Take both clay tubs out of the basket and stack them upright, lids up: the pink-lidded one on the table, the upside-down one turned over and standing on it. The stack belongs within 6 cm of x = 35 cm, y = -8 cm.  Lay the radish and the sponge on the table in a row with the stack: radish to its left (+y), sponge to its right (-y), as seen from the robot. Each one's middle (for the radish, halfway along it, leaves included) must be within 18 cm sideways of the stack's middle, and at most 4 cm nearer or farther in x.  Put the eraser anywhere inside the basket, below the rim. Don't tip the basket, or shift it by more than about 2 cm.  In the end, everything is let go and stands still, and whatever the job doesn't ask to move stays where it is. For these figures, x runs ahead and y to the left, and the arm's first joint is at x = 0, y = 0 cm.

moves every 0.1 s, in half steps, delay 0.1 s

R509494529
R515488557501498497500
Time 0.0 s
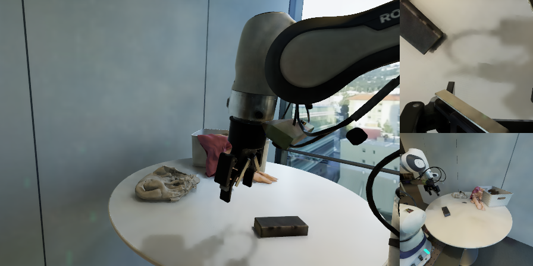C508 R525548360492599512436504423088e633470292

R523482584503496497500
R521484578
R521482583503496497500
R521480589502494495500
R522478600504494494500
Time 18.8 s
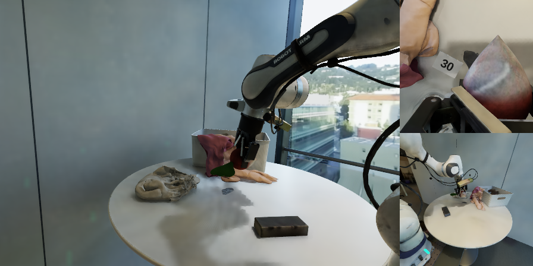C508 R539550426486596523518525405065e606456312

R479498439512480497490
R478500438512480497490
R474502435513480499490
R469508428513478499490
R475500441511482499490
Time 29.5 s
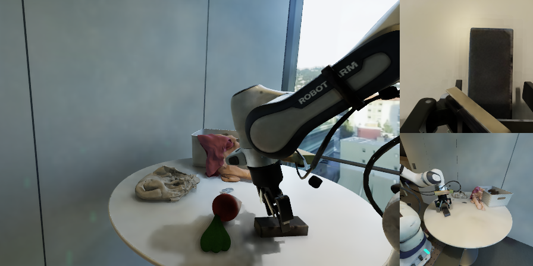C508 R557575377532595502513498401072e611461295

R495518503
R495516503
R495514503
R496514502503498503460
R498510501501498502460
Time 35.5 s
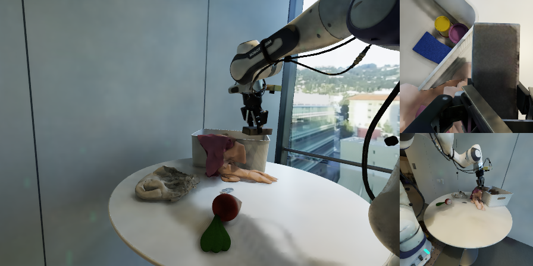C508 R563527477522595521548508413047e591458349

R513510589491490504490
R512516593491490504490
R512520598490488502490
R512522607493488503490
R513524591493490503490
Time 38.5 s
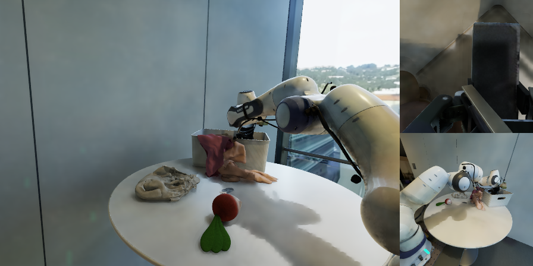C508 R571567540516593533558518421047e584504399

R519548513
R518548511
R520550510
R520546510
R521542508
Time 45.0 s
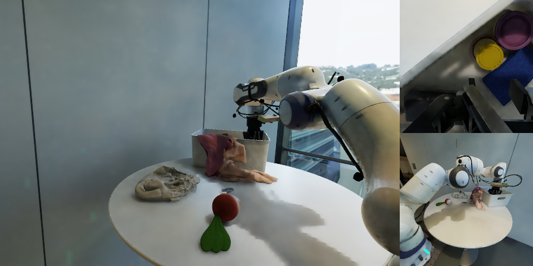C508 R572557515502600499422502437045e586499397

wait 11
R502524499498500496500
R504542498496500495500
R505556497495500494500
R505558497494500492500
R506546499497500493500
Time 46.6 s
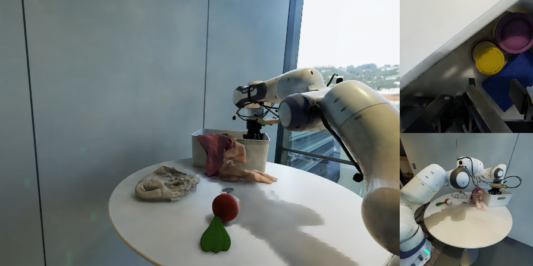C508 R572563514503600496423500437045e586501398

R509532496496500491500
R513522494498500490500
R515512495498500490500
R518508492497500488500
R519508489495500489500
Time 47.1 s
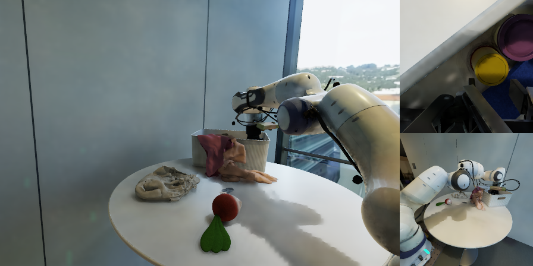C508 R573567513504600494423499437045e585503399

R519506489495500489500
R521506488495500489500
R524504489494500487500
R521504493497500488500
R519502498499500489500
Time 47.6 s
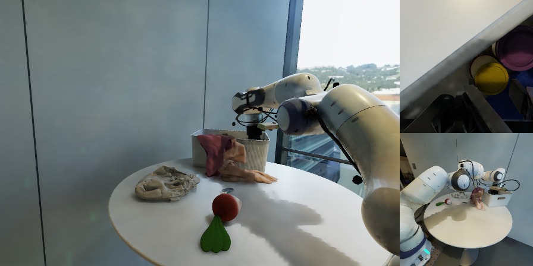C508 R574568511507599490423499437045e585503399

R515502500500500491500
R515502500500500491500
R515502500500500491500
R515502500500500491460
R512502501501500493460
R507502501500500496460
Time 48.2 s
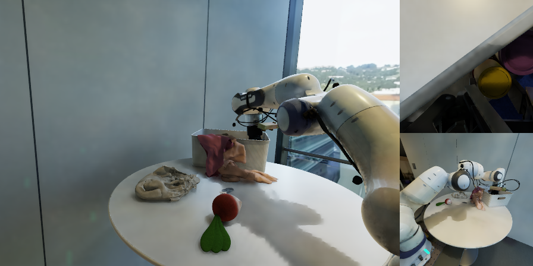C508 R576568511509599490423501437036e585503399

R504502500501500497464
R503502501499500498464
R502502499500500500464
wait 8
R497488503503500503490
R494474507507500506490
R490428516514492516490
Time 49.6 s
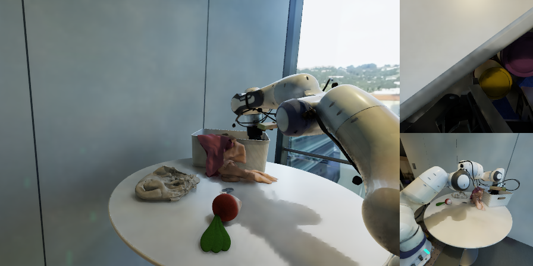C508 R576568511510599490423502437036e585502398

R483384521521482526490
R485344507523474536490
R488324488522468543490
R498324457521466545490
R503334435519464546490
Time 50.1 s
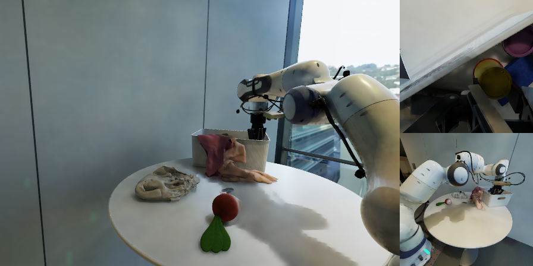C508 R576546514496600503431500428036e589491392

R509352410517462547490
R511366391517462547490
R515400385516464543490
R518426386516466539490
R516450396516470534490
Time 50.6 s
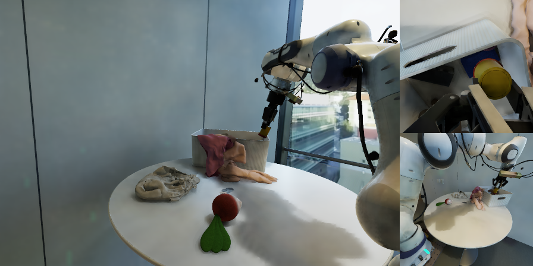C508 R582524499470595507447490416036e598472376

R514472401516472534490
R516486402518472534490
R517490408517474532490
R519502412519474531490
R520510414519476531490
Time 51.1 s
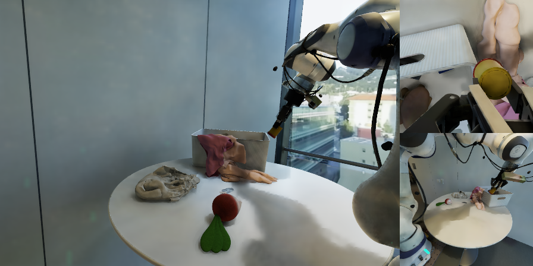C508 R588524483452588505463485408036e603462361

R519516418521476530490
R519526423521476530490
R519532427521476530490
R516538431519476531490
R507520448515482524490
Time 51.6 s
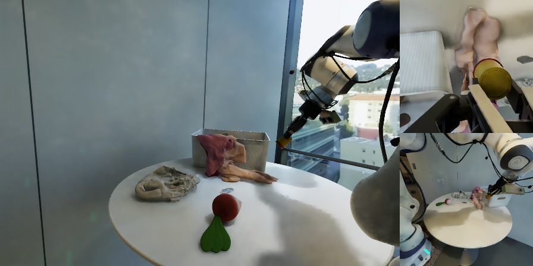C508 R594535469437578503479486403036e605459353

R507520453515482524490
R505522454518480525490
R510528449519478527490
R509516463517484523490
R511522466515484524490
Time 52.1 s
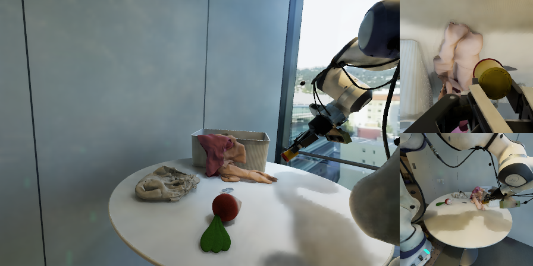C508 R597546458428570499490488401036e607459353

R510528469516482526490
R512540468518478529490
R511530482515482524490
R513534485516484526490
R513532490515484524490
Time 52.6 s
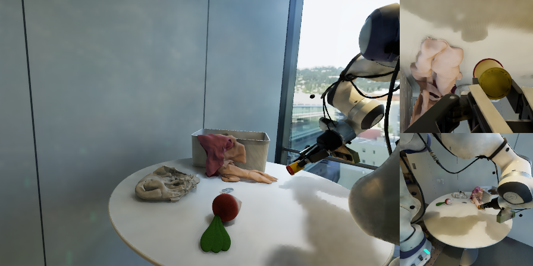C508 R600557449421561494501491400036e610461356

R511530490516484526490
R513526494515484524490
R512516501514488520490
R508510512514492516490
R505502520512494512490
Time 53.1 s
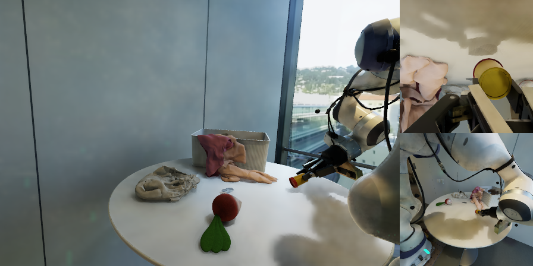C508 R601567444416553489510494401036e613464362

R503496525510496508490
R503492525510498507490
R504492527511498506490
R505498526511498506490
R505504526511498506490
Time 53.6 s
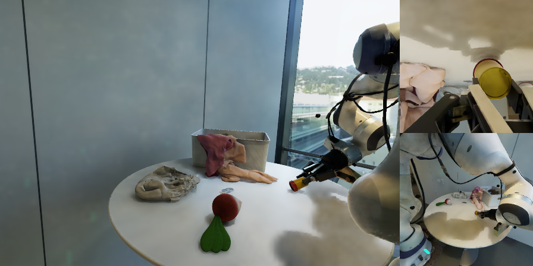C508 R601568443415552488511495401036e613465364

R505506526509500505490
R505506526509500505490
R504506527509500505490
R504506527508498503490
R505506526510498502490
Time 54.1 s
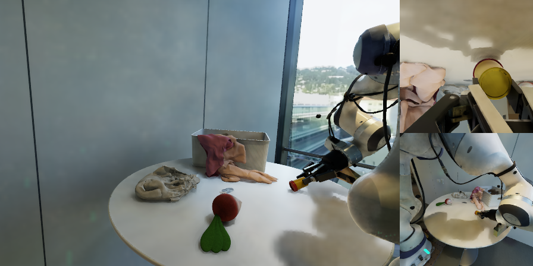C508 R601569443415551489511496401036e614465364

R505506526510498502490
R505506526510498502490
R505506526510498502490
R505506526510498502490
R501504513504500500490
R500502500500500500490
R500502500500500500525
R500502500500500500525
R500502500502500499525
R503498505504500498518
R506492513505500497509
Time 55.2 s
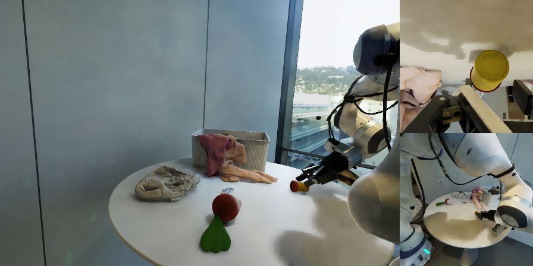C508 R600570441414550488511494401061e614465364

R507490515
R506490513
R503490512
R502492508
R499496503
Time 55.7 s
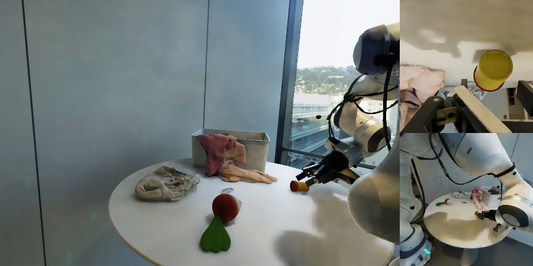C508 R601569443415551489510495401061e614465364

hold
hold
R506470499
R515440500
R508418518496510491492
R498406534491522480492
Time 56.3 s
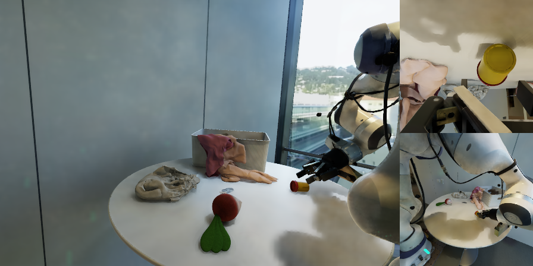C508 R602565445415552491510498400060e613464361

R483406550488532470494
R473412561488536464500
R462420566487538462500
R457428568486538460500
R457436573485540463500
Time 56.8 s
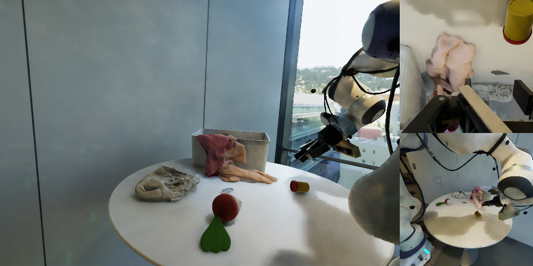C508 R599548457427568504488493401053e608459351

R458440577485540463500
R462446579484540466500
R464454580483538468500
R471468566486530475500
R472476568486530475500
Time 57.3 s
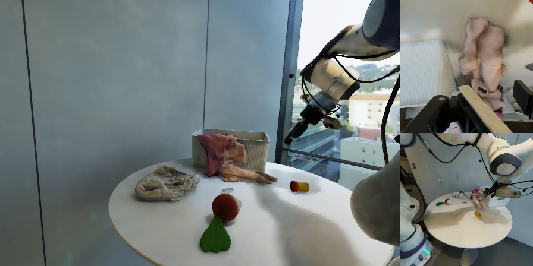C508 R592536471446583513465493407053e603457346

R471480575484532474500
R475488571485528478500
R467494581485528476500
R464500589482530475500
R470506582484528479500
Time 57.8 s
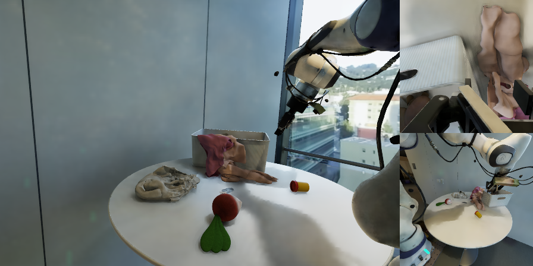C508 R587529480463591516449494414053e601458351

R462512590483530477500
R460516594482532475500
R466518580482526480500
R460526580478528477500
R459534583477532473500
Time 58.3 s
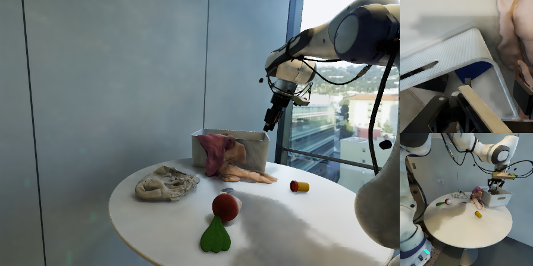C508 R580528494478596515436497423053e597464363

R468534570479528479500
R465552571477530475500
R467566571476532472500
R478560557480528476500
R481578549482528475500
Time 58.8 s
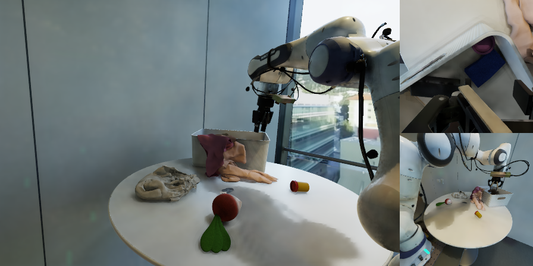C508 R573533504493600507424500435053e592475379

R486590537481528473500
R492590526481528473500
R495588518484524474500
R498580510487520477500
R501570502489518481500
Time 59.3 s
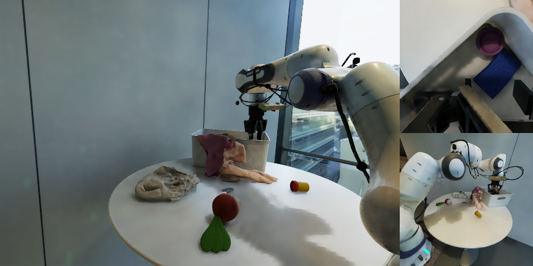C508 R572546509505600500416504445053e587488390

R502558495490516483500
R503548492491514485500
R502542490489512485500
R502540490490510487500
R502542490491510486500e482536517
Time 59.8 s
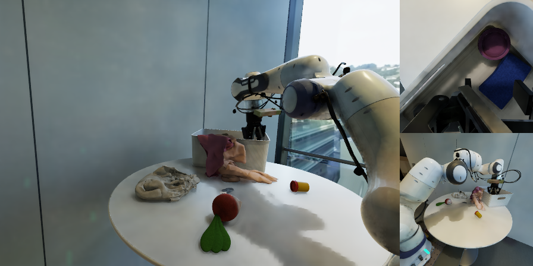C508 R572551509510599496414507450053e585493394

R502542490491510486500
R501542488491510486500
R499534489492508488500
R498530490493506490500
R499524489494506492500
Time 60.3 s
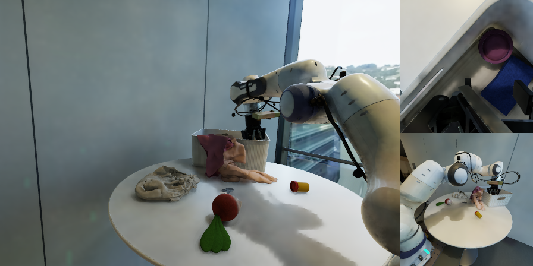C508 R573555509512599495413508452053e585495395

R499522489494506492500
R499520489494506492500
R499522489494504492500
R497520493494504492500
R497516495496502495500
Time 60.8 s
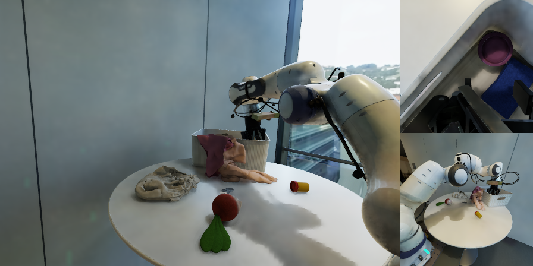C508 R573556508514599493412509454053e584496395

R500508500
hold
R504496500
R502494499
R501496497
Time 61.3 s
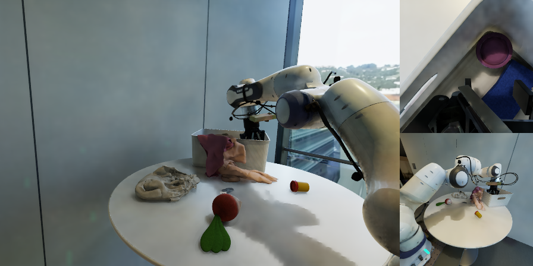C508 R573558508516598492412511454053e583499396

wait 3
R501522493496500500500
R502538490492500497500
R502552490490498498500
R503556492492498497500
R500540496495498498500
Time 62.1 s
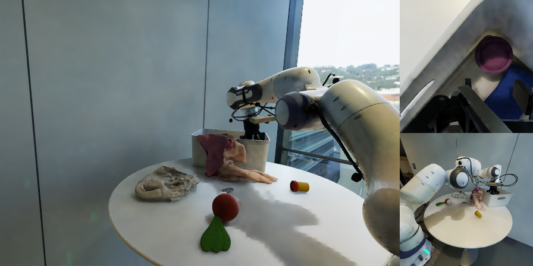C508 R573562506517598488412510454053e583500397

R503530492494498496500
R505520491494498496500
R505512491496498495500
R504510489496498495500
R506508489494498496500
